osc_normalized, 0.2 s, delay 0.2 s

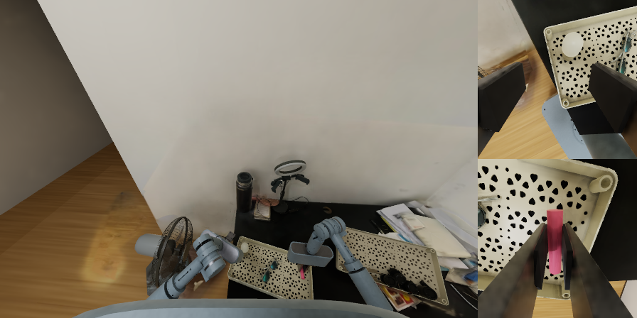R 316 -278 59, 0 -1 -100, -12 -99 0, 13. L 355 39 160, 37 -22 -90, -53 -85 -1, 66. Base. Camera 22 0 875, 82 1 -57, 1 -100 -1

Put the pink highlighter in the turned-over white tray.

[0.010, -0.007, -0.075, -0.001, -0.004, -0.011, 1.00, 0.000, 0.000, 0.000, 0.000, 0.000, 0.000, -0.49, 0.000, 0.000, 0.000]
